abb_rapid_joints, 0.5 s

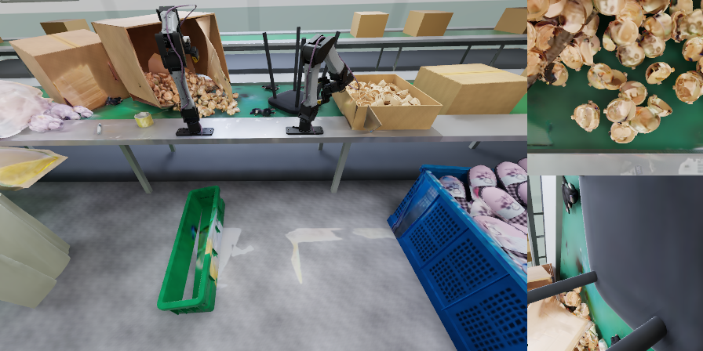R joints -50 85 43 -34 -61 14, 276 -403 793, 74 48 -47, -38 -27 -88, 94. L joints 14 78 98 -84 6 11, 273 351 983, 45 1 -89, 2 -100 0, 94. Camera -1021 -105 1273, 75 2 -67, 1 -100 -2
T_ROB_R: MoveAbsJ [-49.6,84.7,43.0,-34.1,-61.1,14.4], vmax, fine, tool0;
T_ROB_R: g_MoveTo 93.9;
T_ROB_L: MoveAbsJ [13.8,77.8,97.9,-84.1,5.6,11.5], vmax, fine, tool0;
T_ROB_L: g_MoveTo 94.4;

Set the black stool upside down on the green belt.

T_ROB_R: MoveAbsJ [-49.9,84.9,43.9,-41.5,-59.4,10.0], vmax, fine, tool0;
T_ROB_R: g_MoveTo 94.2;
